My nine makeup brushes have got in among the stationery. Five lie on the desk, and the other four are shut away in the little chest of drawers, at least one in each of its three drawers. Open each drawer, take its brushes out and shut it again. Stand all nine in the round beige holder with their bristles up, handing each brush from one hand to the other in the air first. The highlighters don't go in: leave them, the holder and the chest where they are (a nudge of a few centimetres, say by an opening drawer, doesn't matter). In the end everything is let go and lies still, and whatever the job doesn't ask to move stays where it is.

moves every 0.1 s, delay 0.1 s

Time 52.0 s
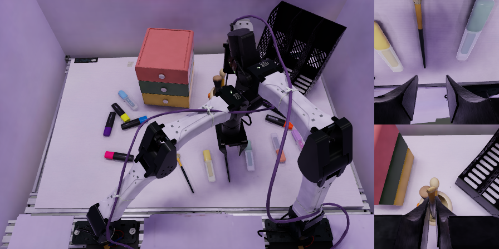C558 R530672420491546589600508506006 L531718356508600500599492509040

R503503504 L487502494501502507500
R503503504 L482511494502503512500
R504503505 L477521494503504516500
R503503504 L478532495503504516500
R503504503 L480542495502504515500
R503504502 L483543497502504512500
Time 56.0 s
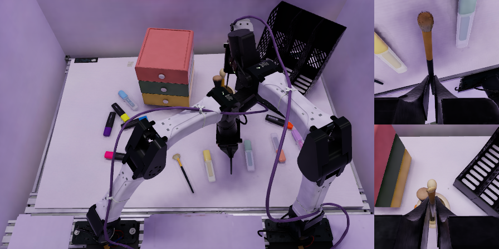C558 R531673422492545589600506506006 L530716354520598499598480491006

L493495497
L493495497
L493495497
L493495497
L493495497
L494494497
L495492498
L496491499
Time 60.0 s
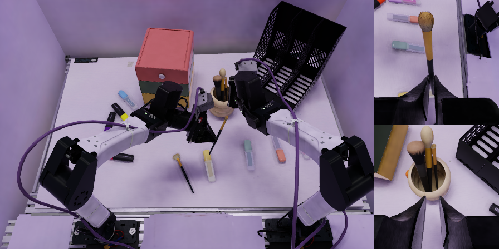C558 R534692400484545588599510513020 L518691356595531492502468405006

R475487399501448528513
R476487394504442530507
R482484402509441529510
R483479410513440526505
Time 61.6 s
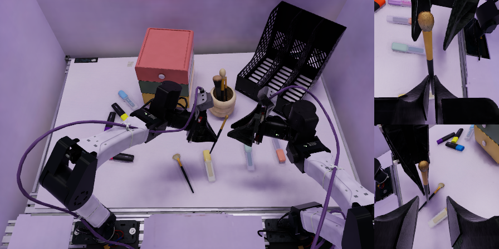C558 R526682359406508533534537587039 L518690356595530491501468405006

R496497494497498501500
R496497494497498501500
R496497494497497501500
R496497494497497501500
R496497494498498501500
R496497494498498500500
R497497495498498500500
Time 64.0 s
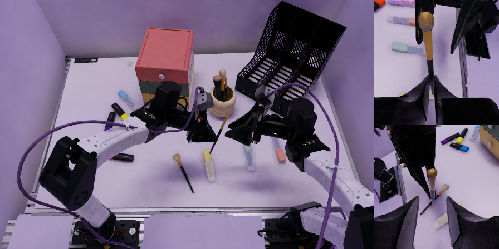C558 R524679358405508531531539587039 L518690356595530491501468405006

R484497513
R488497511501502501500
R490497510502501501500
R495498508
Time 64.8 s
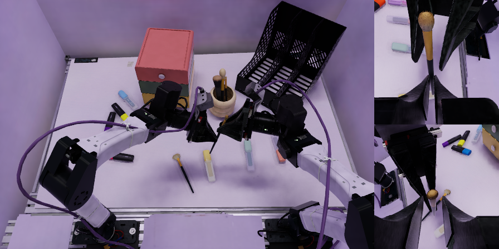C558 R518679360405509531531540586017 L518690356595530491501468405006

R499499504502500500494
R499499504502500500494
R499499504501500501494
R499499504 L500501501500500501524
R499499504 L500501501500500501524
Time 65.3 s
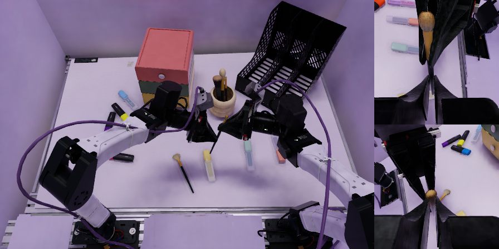C558 R518679361405509531532540586007 L518690356595530491501468405007

R499499504 L500501501500500500521
R499499504
R499499503
R499498502
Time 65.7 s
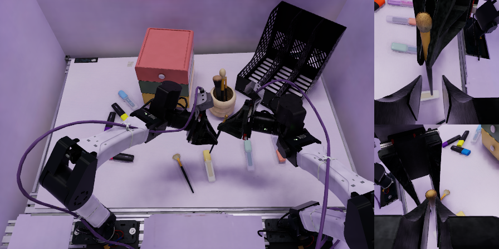C558 R518679361405509531532540586007 L518690356595530491501468405029

R500498501
L493503497498501502500
L485505495496501504500
L476504494490497507500
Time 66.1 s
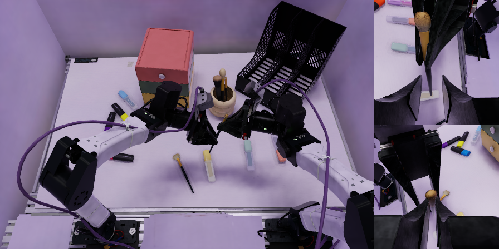C558 R518679361405508531531540586007 L518691356595531491501468405029

L470502495485493510500
R503502509498506496494 L466501495477485515500
R506504517496511493494 L465503495471478520500
R510496533495520488494 L469509493463470527500
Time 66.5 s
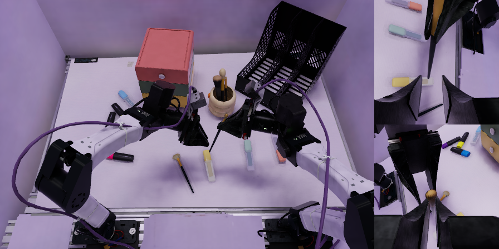C558 R518678362406509532533540586007 L510693355592538492511455411029

R514492544494526484494 L474513492459465531500
R519483559496533477494 L476516490458460535505
R524479569497537472494 L476520488457458538505
R526484577498540467494 L475522486460456540506
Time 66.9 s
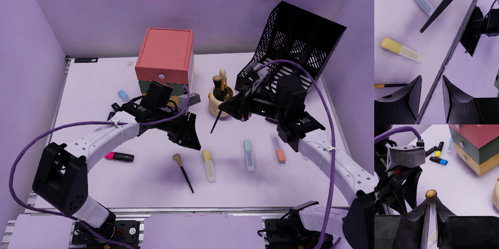C558 R519667376416517552554535576007 L503697353580560500549436441031

R529492581498541464494 L474525485462455542500
R525509579498538463494 L470526485467453545500
R523520575498535464494 L469524485472452547500
R517530563499527471494 L469522487480454548500
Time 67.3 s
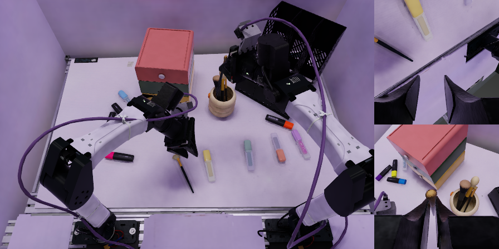C558 R521656402445532577583515553007 L498703348552585500585448489035

R511532552500520477494 L469521488486456548500
R508535534500512485494 L474523491493463542506
R503533522501506490494 L478524493499470537506
R502526510501503494494 L483525496502479527500
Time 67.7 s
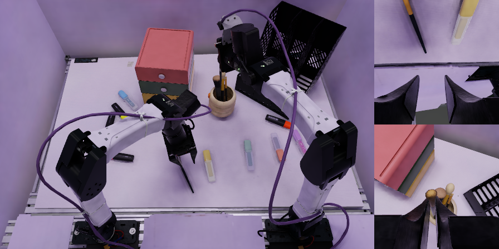C558 R522667418467542584593499537007 L493711343516599497595486527038

R501521506501501495494 L488524499503487520500
R501516503500501496494 L490519501503492513500
R501513502500500496494 L489517500501496509500
R501510501500500496494 L489513498500498508500
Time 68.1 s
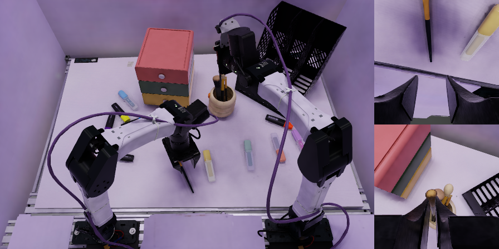C558 R521670420468543585593498536007 L493717342502600499592499538041

R501508500500500497494 L490508499500499507500
R501508499500500497494 L494503500501499504500
R501508499500500497494 L497499500501500502500
R501509500500500497494 L497499500
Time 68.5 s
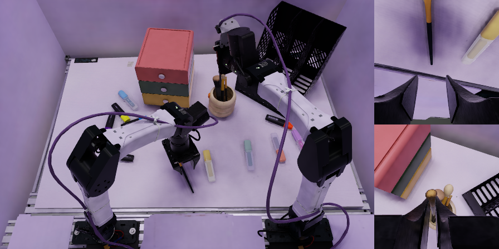C558 R521670420468542585593498536007 L493718342501600499592499539041

R501509499500500497494 L495499499
R501509499499500496494 L494499498500500503500
R502509499499500496494 L493499498500500504500
R502510499499500496494 L493499498500500504500
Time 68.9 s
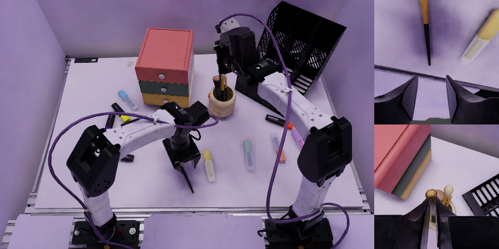C558 R521670420468542585593498536007 L493718343502600499592498539041

R502509499499500496494 L493499498500500504500
R502509499499500496494 L493499498500500504500
R501510499499500496494 L493499498500500504500
R502509499499500496494 L493499498500500504500
R502509499499500496494 L494499498500500503500
R502510499499500496494 L495499498
R502510499499500496494 L496499499
R502509499499500496494 L496499499
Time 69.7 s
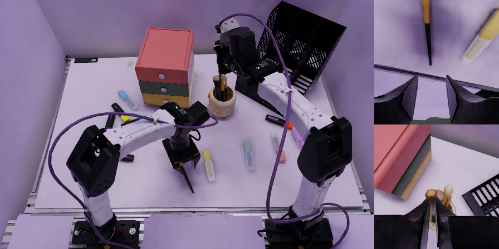C558 R521670420468542585593498536007 L493718342501600499592499539041

R502509499499500496494 L496499499
R502510499499500496494 L496499499
R501509499499500496494 L497499499
R502509499499500496494 L498499500
R502509499499500496494
R502509499499500496494
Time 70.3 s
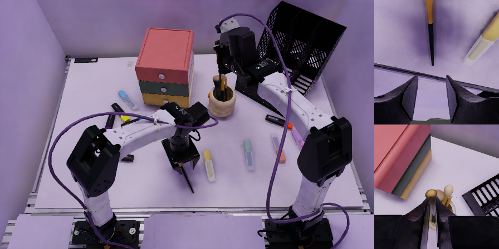C558 R521670420468542585593498536007 L492718342500600499592501539041

R502510499499500496494
R502509499499500496494
R502515500500500496494 L502504502501499499500
R501521501501501496494 L505510505502499498500
R501531501502501496494 L506520505502499497500
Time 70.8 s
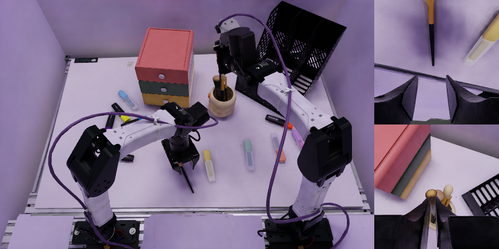C558 R521671420468542585593497536007 L492718342499600499592501539041

R501535501503501497494 L505531504502500498500
R501534499504501499494 L503537502
R501531498505501500494 L503539502
R500528495505501501494 L503535502500500499500
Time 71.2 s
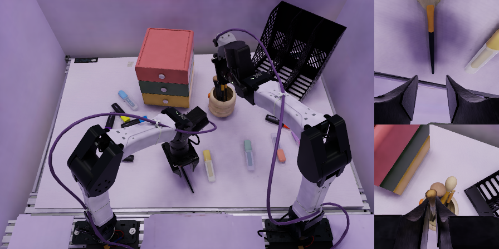C558 R522684419470545584593495536007 L491725342500600500592500539041

R499526493505501501494 L503530502
R499523492505501501494 L503524502
R499522493504501501494 L503521501500500500500
R501518495503501501494 L502520501
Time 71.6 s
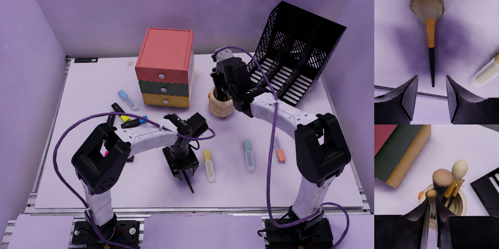C558 R521697416470546584593495536007 L491732342500600500592500539041

R502516496503501500494 L501521500
R503514497502502500494 L499519499
R504513497501502499494 L498516498
R503509498 L499512499499500501460
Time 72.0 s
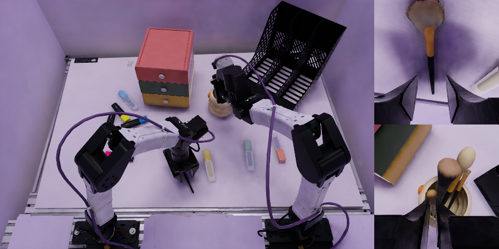C558 R522702415470545584593494536007 L491735342500600500592500539041

R503507498 L499511499499500501460
R502506498 L498511498499500501473
R502507498 L498511498499500501495
R502507498 L497511498499500502495
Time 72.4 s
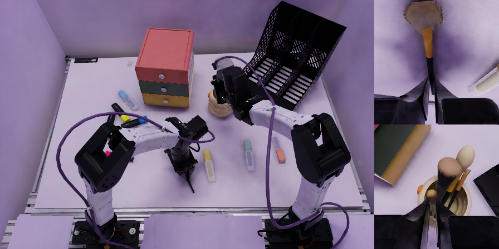C558 R522702415470544585593494536007 L492735342501600500592499539006

R502507498 L497511498499500502495
R501505498500500500514 L497510498
R501503499500500500514 L498510498
R501503499500500500512 L498510498
R500502499 L498510498
R504501494498501499500 L496500496
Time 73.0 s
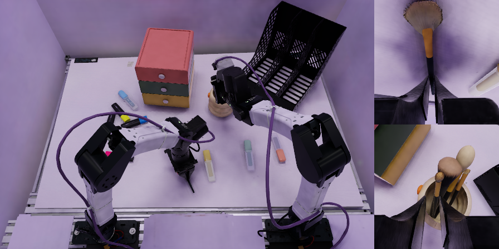C558 R522702415470544585593494536019 L492735342501600500592499539006

R507500488497501498500 L494490495498500503495
R510497480496501498500 L494479494497500503495
R513493472496501497500 L495469494498501502495
R515482460495500498500 L504454499499502494495
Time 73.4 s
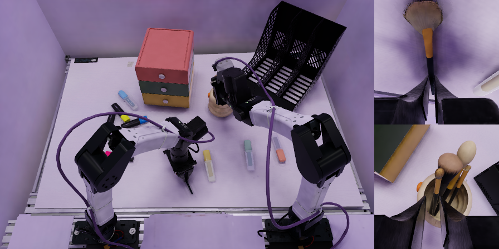C558 R523704413471546584593494536019 L490735341497600498592503539006

R514470453496498499500 L511443502500503488495
R506465442493489503500 L519439509503506476495
R498468433489480506500 L525440514506509466495
R487469425484467511508 L526443523513513455495
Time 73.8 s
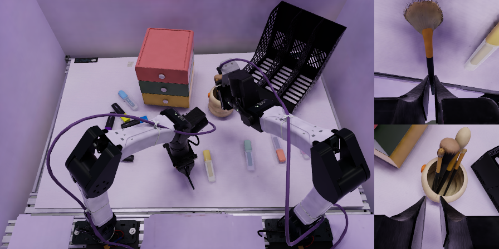C558 R525695402468548582592495540019 L493722341507600499593494537006

R478468421482457514508 L528444530520517447495
R474471421480451519514 L526449529528522445495
R473468423480447523508 L527448530535527444495
R471473436482453523510 L526448529543530448495
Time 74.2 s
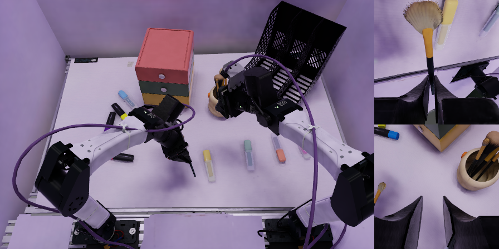C558 R519685383436550558572515568031 L495710348547588511584452526006

R471478447485459522505 L524445529549532450495
R472485464489470517506 L522447526554534455495
R476492479492479512500 L519448524557534459495
R483495491496488507500 L516450520561534463495
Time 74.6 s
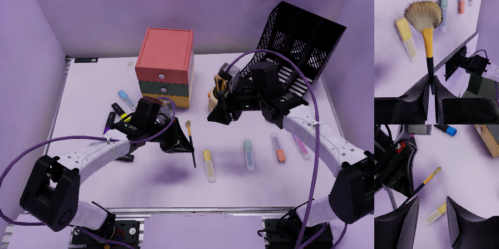C558 R511680371413542525541536584039 L499703355580556522559420488006

R488493498499494504500 L513452517563534467495
R492491498501496503500 L510456516563533472495
R494491497500497503500 L508458516563531475495
R496493496499497503500 L506463513556527480495
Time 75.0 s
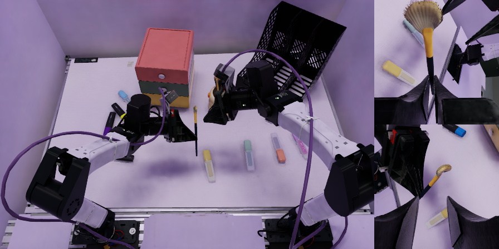C558 R509681372410540520536538585040 L502695362596522517528425441006

R497494496499498502500 L504469511550523483495
R497494496499498502500 L503473509538517488495
R497495496499498502500 L502475510530512490495
R497495496499498502500 L500477508522508493495
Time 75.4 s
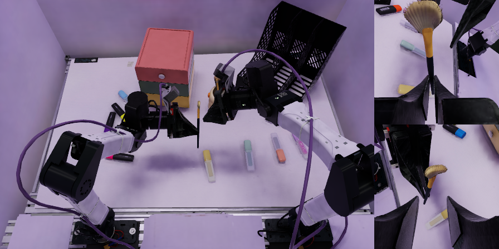C558 R508680372410539520536538585040 L504693365600506504507446416006

R497495495499497502500 L499481506517506495495
R498495495498497502500 L498489504511503497495
R498496495498497502500 L498495503508502498495
R498496495498498502500 L498496503507501498495
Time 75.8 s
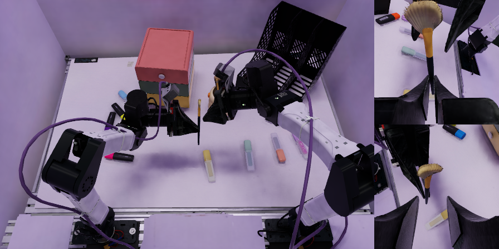C558 R508680372410539520536538585040 L504691366600504501503452412006

R498496495498498502500 L498496503507501498495
R498495495498498502500 L498495503507501498495
R498496495498498501500 L498495503507501498495
R498496495499497501500 L498495503507501498495
R498496495499497501500 L498495503507501498495
R498496495499497501500 L498495503507501498495
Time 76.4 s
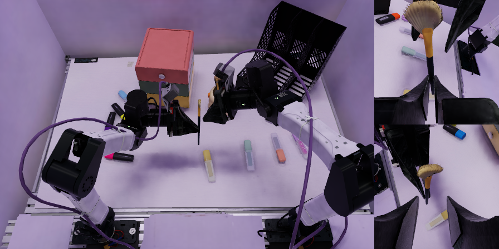C558 R508680372410539520536538585040 L504691366600504501503452412006

R498496495498498501500 L498496503506501498495
R498496495498498501500 L498497502505501498495
R498496495498498501500 L499498501503502499495
R499498495498498501500
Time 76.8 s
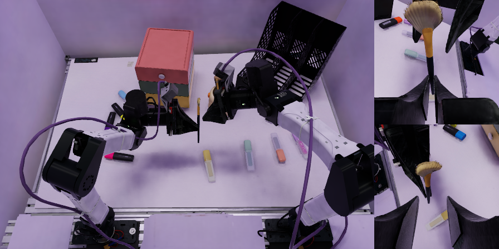C558 R508680372410538520536538585040 L504690367600502502502456410006

R499498495498498501500
R499498495498498501500
R499498495498498501500 L500498500
R499498495498498501500
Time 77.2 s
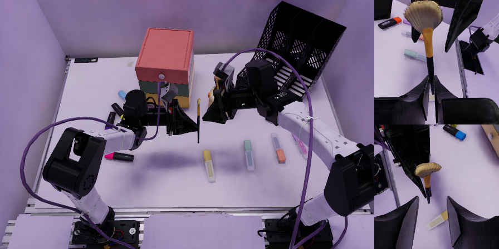C558 R508680372410538520535538586040 L504690367600502501501456410006

R499498495 L500498500
R500499496 L500498501
R500499497 L500497501
R500499498 L500497501
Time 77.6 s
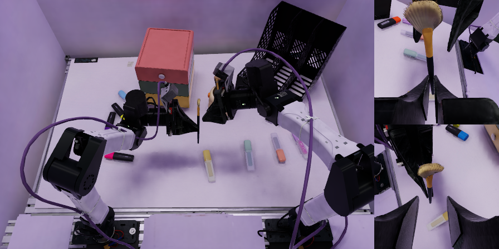C558 R508679371409538519534539586040 L504691366600502500501457410006

R500500498 L500497501
L500497501
L500497501
L500497501
L501498501
L501498501
R497499501 L501498501
R494497504500501501500 L501498501
R488497507 L501498501
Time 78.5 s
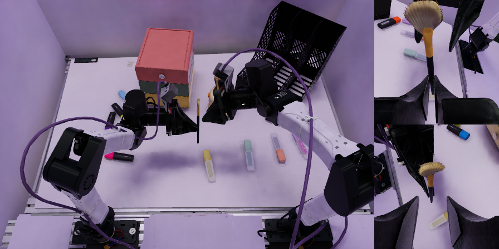C558 R507679371409538518533540585040 L504690367600502500501457410006

R483498509 L501498500
R481499512
R481500513503503500500
R486500513503503500500
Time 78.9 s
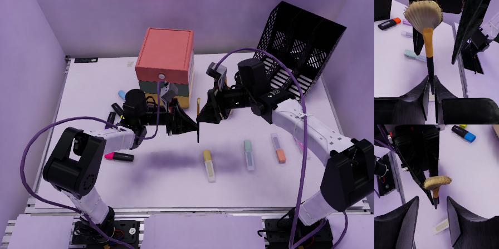C558 R502679371409538515531542585040 L504690367600502500501457410006

R490499511504503500500
R495498511504503500500
R498497510504503500500
R499498509504503500460
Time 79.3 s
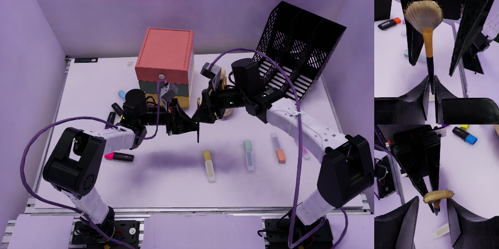C558 R499680371409538515531542585040 L504690367600502500501457410006

R499499509503503500460
R500500508503503500473
R499498505502501501494 L500501502
R499498505502501501494 L500501502
